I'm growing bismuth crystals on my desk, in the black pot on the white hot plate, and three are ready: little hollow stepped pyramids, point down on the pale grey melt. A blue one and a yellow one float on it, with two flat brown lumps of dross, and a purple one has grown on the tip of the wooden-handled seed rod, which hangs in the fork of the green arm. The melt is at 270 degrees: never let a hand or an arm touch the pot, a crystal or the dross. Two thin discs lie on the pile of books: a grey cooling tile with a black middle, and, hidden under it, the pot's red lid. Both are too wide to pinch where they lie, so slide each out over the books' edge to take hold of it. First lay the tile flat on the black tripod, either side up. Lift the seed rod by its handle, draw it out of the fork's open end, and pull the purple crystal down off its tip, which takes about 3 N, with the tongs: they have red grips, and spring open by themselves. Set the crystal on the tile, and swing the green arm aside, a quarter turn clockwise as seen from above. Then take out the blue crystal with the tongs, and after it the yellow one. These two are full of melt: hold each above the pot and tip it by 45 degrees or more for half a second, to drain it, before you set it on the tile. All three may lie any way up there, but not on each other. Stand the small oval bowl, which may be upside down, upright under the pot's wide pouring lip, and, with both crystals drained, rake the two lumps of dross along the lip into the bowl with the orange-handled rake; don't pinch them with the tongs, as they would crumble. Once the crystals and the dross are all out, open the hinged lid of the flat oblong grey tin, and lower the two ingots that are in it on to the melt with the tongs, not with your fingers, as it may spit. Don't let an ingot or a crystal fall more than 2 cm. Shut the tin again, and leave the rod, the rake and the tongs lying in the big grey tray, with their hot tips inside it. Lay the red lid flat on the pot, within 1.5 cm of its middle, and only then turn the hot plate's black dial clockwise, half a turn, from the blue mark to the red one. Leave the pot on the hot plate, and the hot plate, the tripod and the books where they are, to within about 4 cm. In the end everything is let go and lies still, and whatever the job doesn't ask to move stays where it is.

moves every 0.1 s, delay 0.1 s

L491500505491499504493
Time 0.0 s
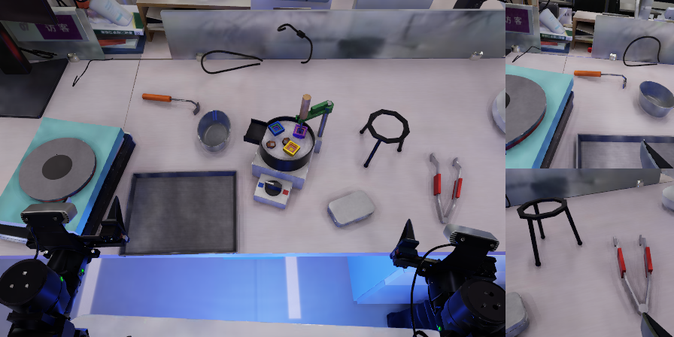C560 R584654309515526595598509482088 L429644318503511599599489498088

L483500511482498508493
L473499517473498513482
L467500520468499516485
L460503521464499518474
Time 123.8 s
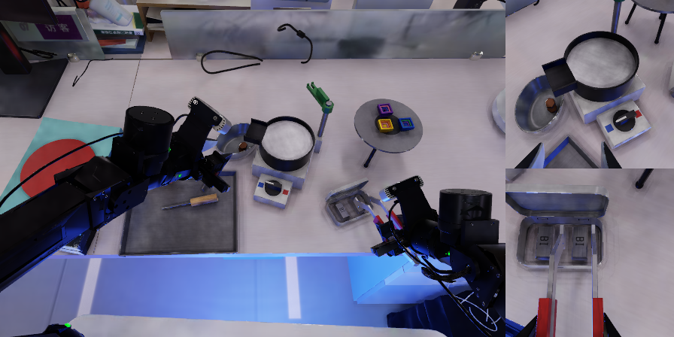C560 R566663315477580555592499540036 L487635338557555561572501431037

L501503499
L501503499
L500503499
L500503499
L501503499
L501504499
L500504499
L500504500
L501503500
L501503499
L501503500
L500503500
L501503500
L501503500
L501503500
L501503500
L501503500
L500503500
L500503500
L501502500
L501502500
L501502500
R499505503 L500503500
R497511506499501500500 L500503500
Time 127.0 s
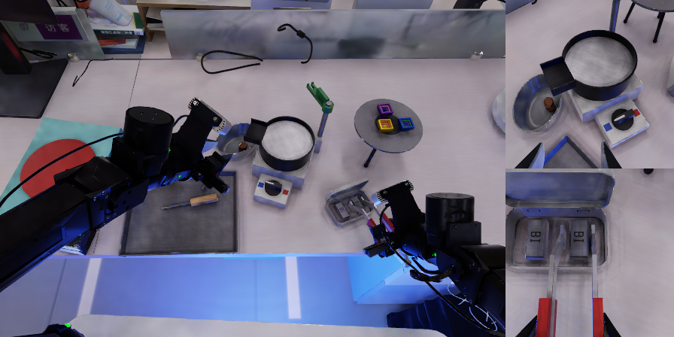C560 R565671316477581554592500539033 L487635338558555560572500430037

R500499500500500500482 L501502500
R500499500500500500483
R500499500500500500483
hold
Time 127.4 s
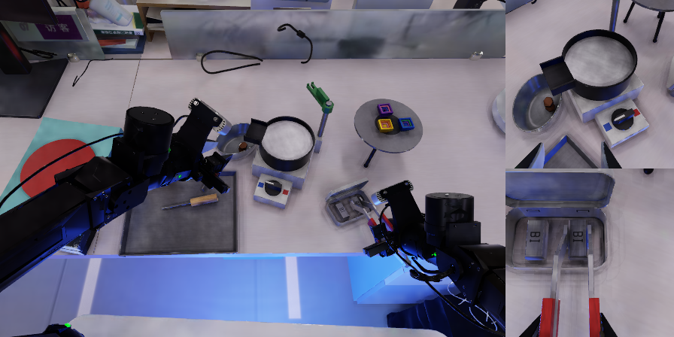C560 R565671316477581554592500539033 L487636338558556560572500430037

hold
R500492500
R500485500
R500478500
R500477499
R502476494
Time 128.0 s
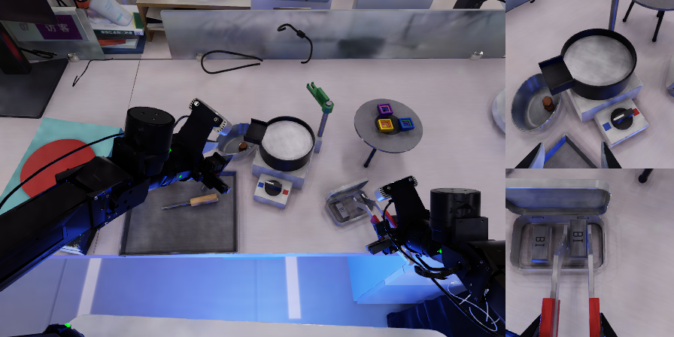C560 R565664316478581554592500539033 L487636338558556559572500430037

R503474491
R503479491
R502484493
R500492496
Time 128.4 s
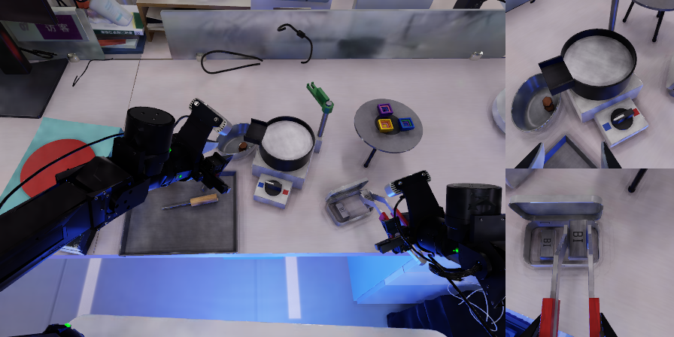C560 R567657313478581554593500537033 L487636338558556559572500430037

R499495499
R498497500
R498497501
R498497501
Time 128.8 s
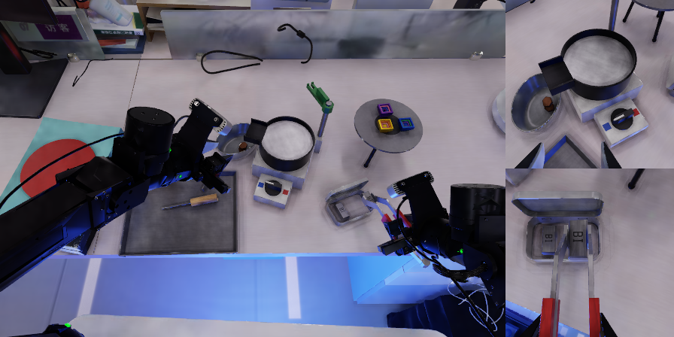C560 R567656312478581554593500538033 L487636338558556559572500430037

R498497501
R498497501
R498497501
R498497501
R499498501
R499498501
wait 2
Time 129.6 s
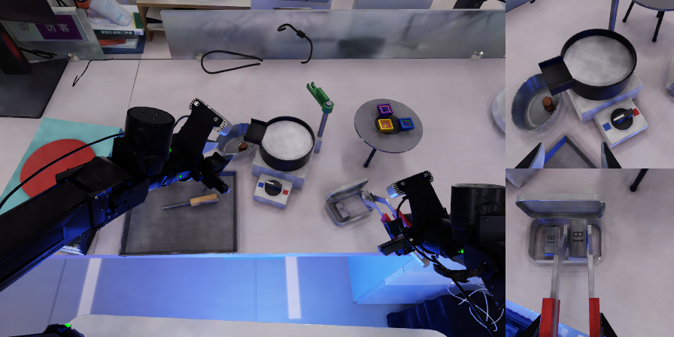C560 R567656313477581554592500538033 L487636338558556559572500430037

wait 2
R497490496
R495481492
R483475503
R472476515499500500490
R467479528
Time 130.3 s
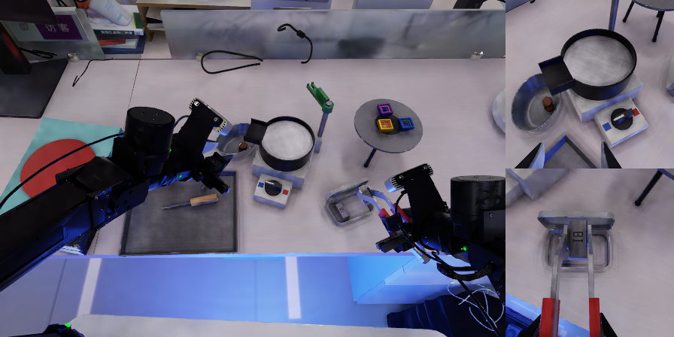C560 R560647314475581554591500542033 L487636338558556559572500430037

R467482535
R468485540501503500490
R468485542502503501490
R468487542
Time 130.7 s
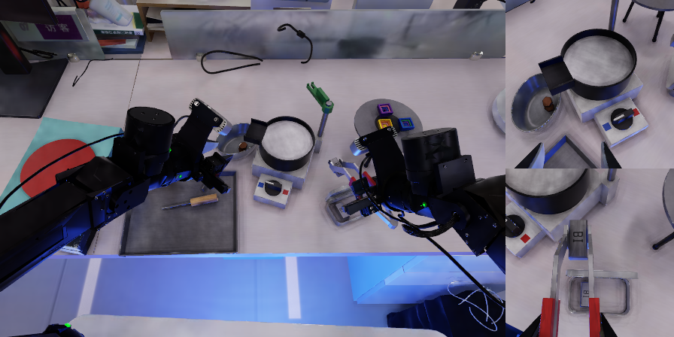C560 R547641328475581553591501542033 L487636338558556559572500430037

R467488542
R467493540
R468497538
R479509526501502500490
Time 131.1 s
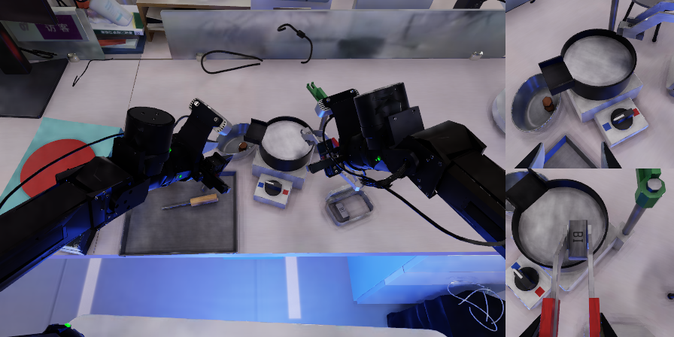C560 R533639344474581553591501542033 L487636338558556559572500430037

R489518516
R497518508
R500516505
R502512503
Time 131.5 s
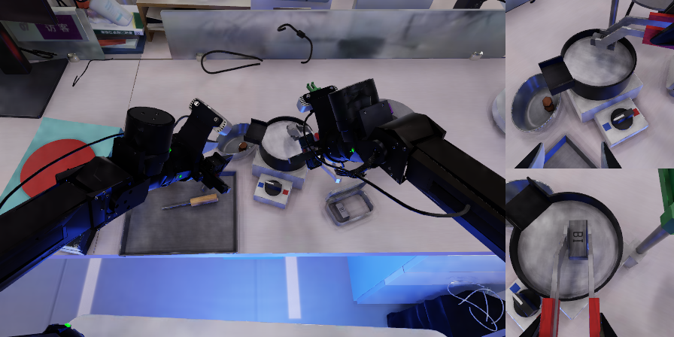C560 R530645347474581553591502542033 L487636338558556559572500430037

R502510503
R502510503
R502510503
R502507503
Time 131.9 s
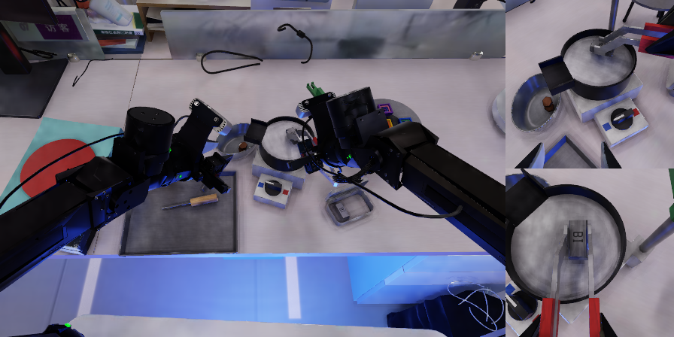C560 R530649347474580553591502542033 L487636338558556559572500430037

R502503503
R502500502501501499514
R503500502501501499506
R503501502
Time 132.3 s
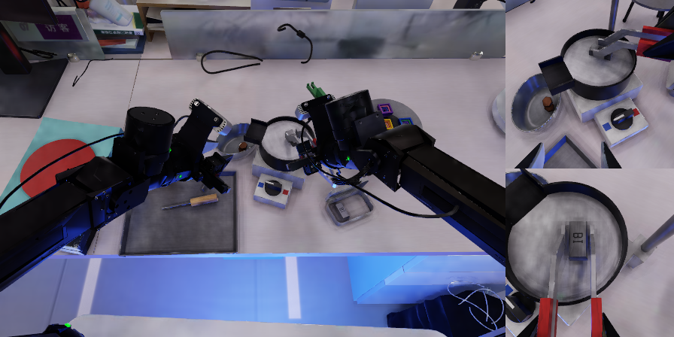C560 R530649348474580554591502542042 L487636338558556559572500430037

R502501501
R502501501
R503501501
R503501501
R503501501
R503501501
R502501500
R502501500
R502501500
R502501500
R503501501
R503501501
R502501500
R502501500
R502501500
R502501500
R502501500
R502501501
R502501500
R502501500
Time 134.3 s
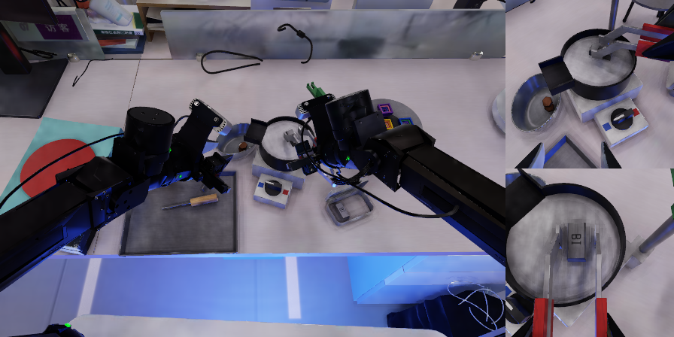C560 R530649348474580554591501541040 L487636338558556559572500430037

R502501500
R502501500
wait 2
R501490500
R501479499
R505470494
R510469488
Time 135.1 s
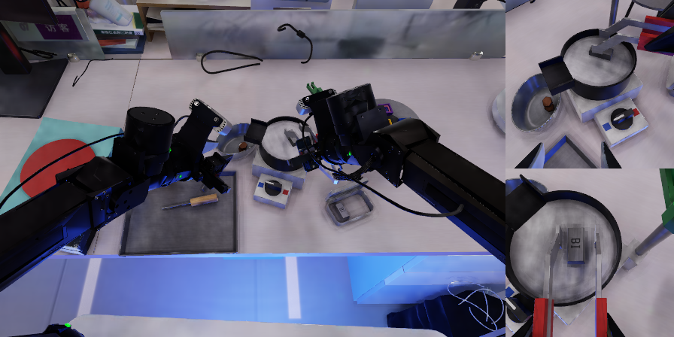C560 R531642347475580555591501541040 L487636338558556559572500430037

R522481471
R532492457
R536504447
R535510445
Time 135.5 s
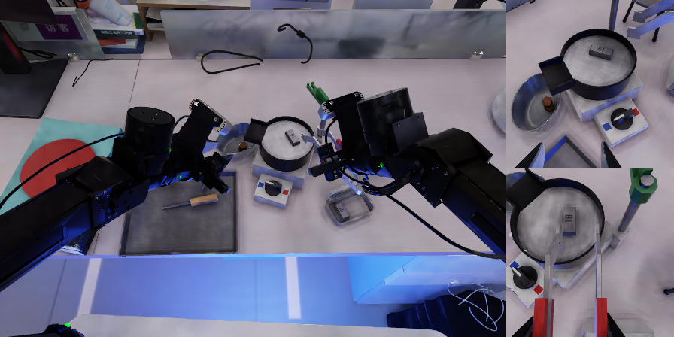C560 R542638331476579556592500540040 L487636338558556559572500430037

R532518445498500500500
R530523446
R527534452498500500495
R526541457498499500505
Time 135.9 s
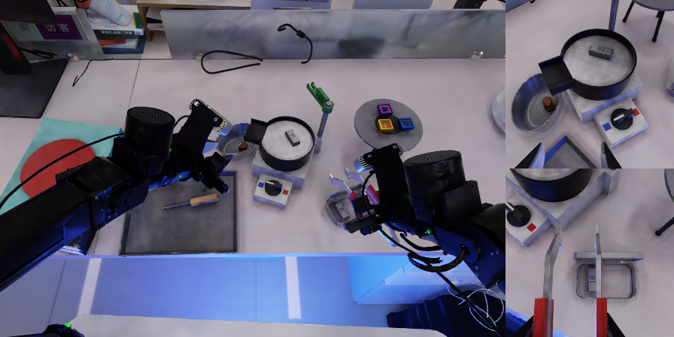C560 R552646313476580556592501539039 L487636338558556559572500430037

R517544481
R508541503
R500529515501499500500
R497518515
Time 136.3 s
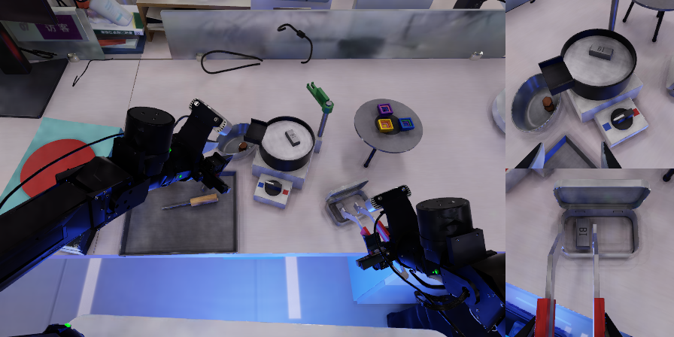C560 R558662309477582553592501539038 L487636338558556559572500430037

R497507510
R499503504
hold
hold
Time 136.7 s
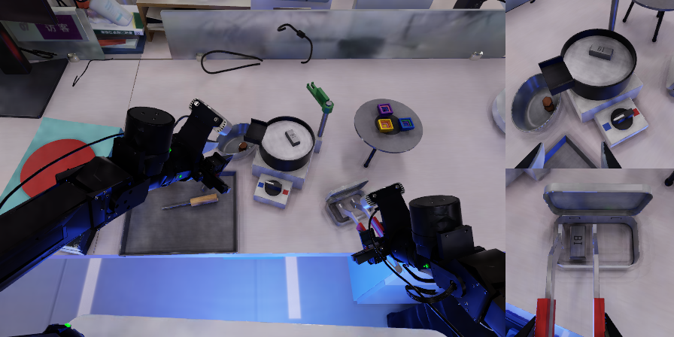C560 R557664311477580555592500539038 L487636338558556559572500430037

hold
hold
hold
hold
hold
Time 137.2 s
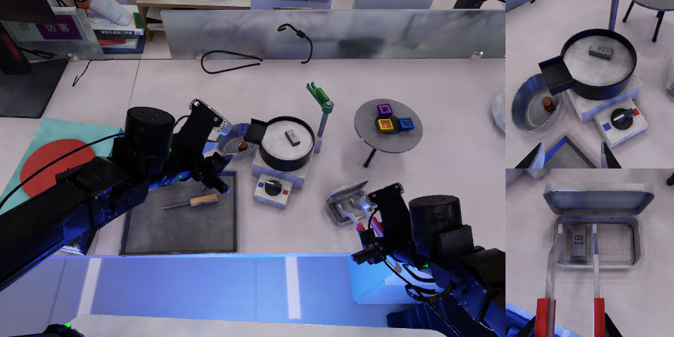C560 R557664311476581554592501539038 L487636338558556559572500430037

hold
R498505502
R496511505500501501500
R497512505
R499510504
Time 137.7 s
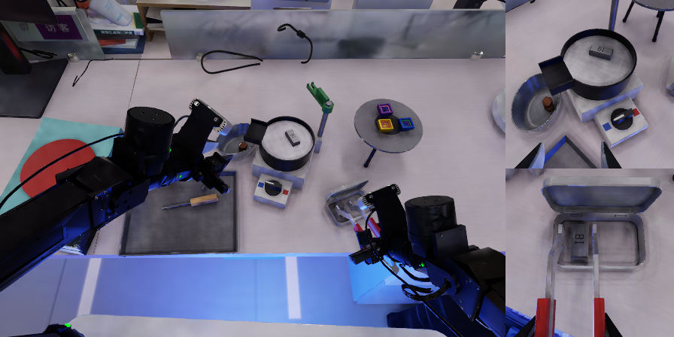C560 R556668312476581554592501539038 L487636338558556559572500430037

R500509502
R500510501
R500505501
hold
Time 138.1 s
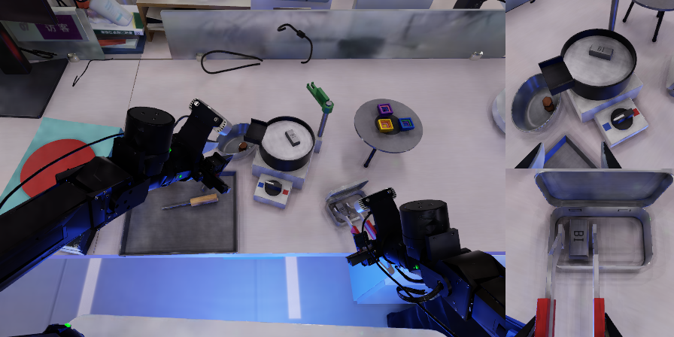C560 R556671312476581554592501540038 L487636338558556559572500430037

R500499501500501500490
hold
R500500501500501500481
R500499501500501500482
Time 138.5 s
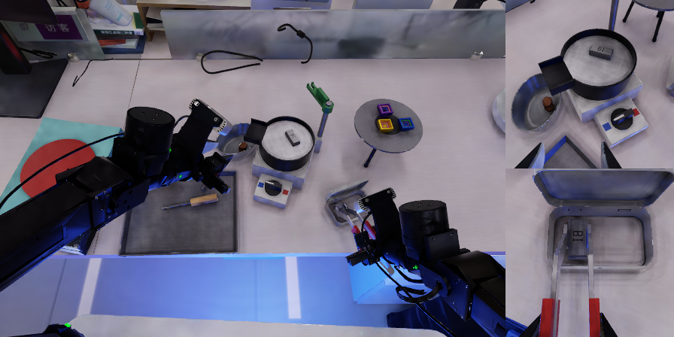C560 R556671312476581554592501539033 L487636338558556559572500430037

R500499501500501500483
R500499500500501500483
R501499500
hold
R500492500
R500485500
R501478501
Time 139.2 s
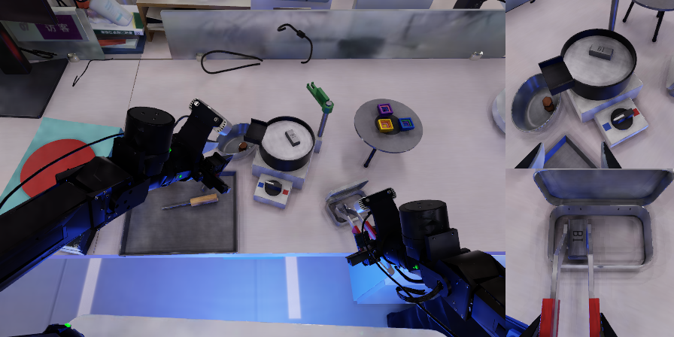C560 R556669312476581553592502539033 L487636338558556559572500430037

R501476500
R502475494
R504474490
R504478491
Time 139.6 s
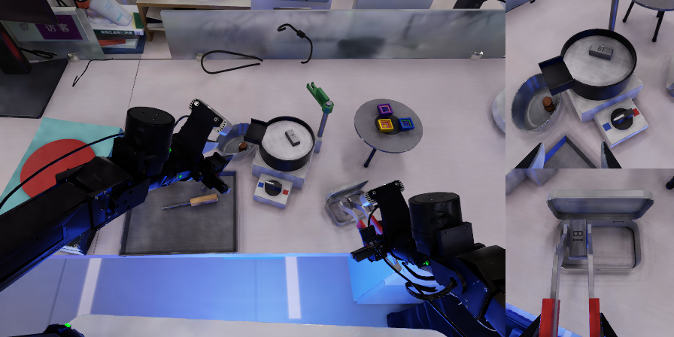C560 R557660311476581554592501539033 L487636338558556559572500430037

R504484493
R502492496
R500495499
R499497500
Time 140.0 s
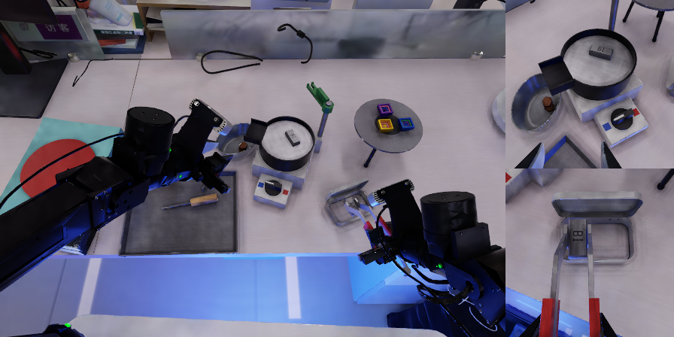C560 R558657309476581553592502538033 L487636338558556559572500430037

R499496501
R499496501
R499496501
R499496501
R499496501
R499496501
R500497501
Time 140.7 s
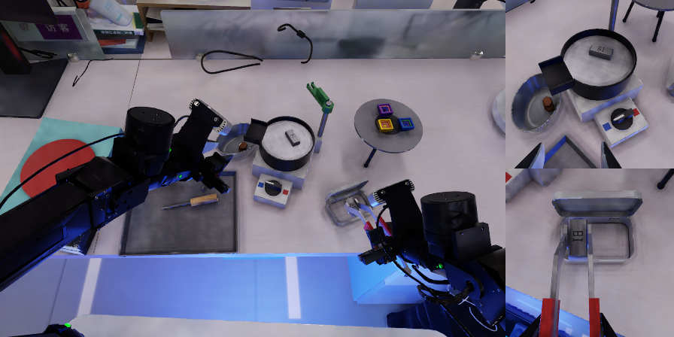C560 R558656309476581554592502538033 L487636338558556559572500430037

hold
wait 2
R497489499
R495479496
R484472508
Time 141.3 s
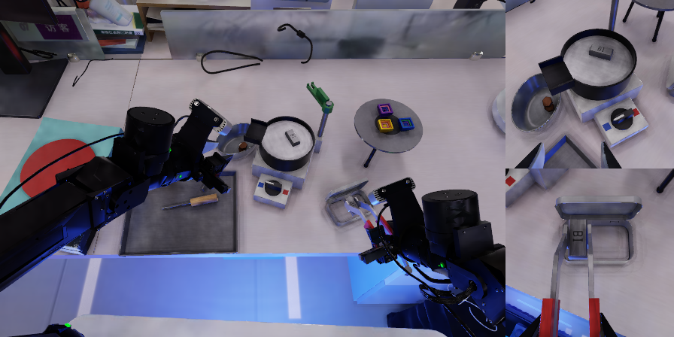C560 R557652309475580554592501540033 L487636338558556559572500430037

R476472519500500499490
R469476530
R468479533
R466485536
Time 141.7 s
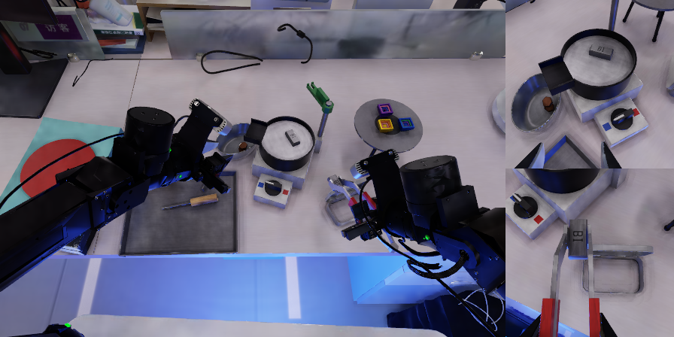C560 R545642318475581553591501542033 L487636338558556559572500430037

R464487538
R463490539
R463492538
R465496538502501501490
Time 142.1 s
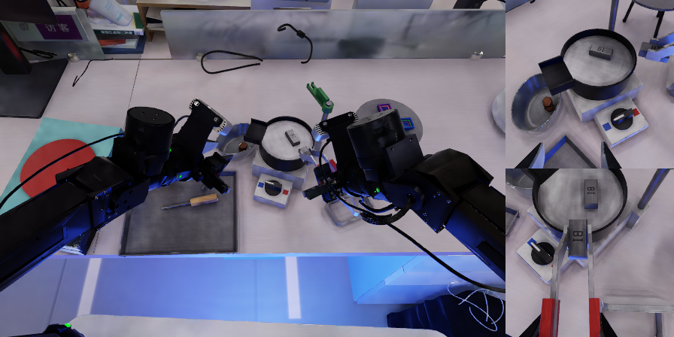C560 R529639334475581553591501542033 L487636338558556559572500430037

R466498536
R477508526
R487517516
R497518507
